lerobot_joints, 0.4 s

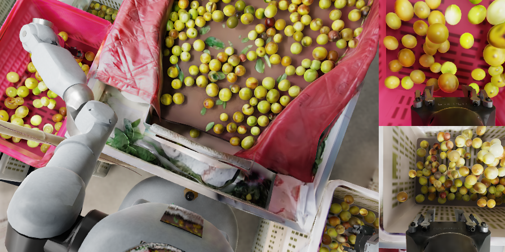R joints -129 33 72 123 154 1 78, 179 -462 89, 0 0 -100, -100 -10 0, 41. L joints 32 -76 -103 -46 -87 -34 -57, 447 600 -130, 20 5 -98, -18 98 1, 61. Camera 140 9 1160, 16 7 -98, 37 -93 0
{"right_j1.pos": -129.3, "right_j2.pos": 32.9, "right_j3.pos": 72.0, "right_j4.pos": 122.6, "right_j5.pos": 154.3, "right_j6.pos": 0.8, "right_j7.pos": 77.9, "right_grip.pos": 40, "left_j1.pos": 32.2, "left_j2.pos": -76.3, "left_j3.pos": -103.5, "left_j4.pos": -46.2, "left_j5.pos": -86.7, "left_j6.pos": -34.2, "left_j7.pos": -57.3, "left_grip.pos": 59}

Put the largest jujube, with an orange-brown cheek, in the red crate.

{"right_j1.pos": -129.3, "right_j2.pos": 32.9, "right_j3.pos": 72.0, "right_j4.pos": 122.6, "right_j5.pos": 154.3, "right_j6.pos": 0.8, "right_j7.pos": 77.9, "right_grip.pos": 40, "left_j1.pos": 30.7, "left_j2.pos": -83.7, "left_j3.pos": -101.8, "left_j4.pos": -68.0, "left_j5.pos": -80.0, "left_j6.pos": -33.2, "left_j7.pos": -68.0, "left_grip.pos": 60}
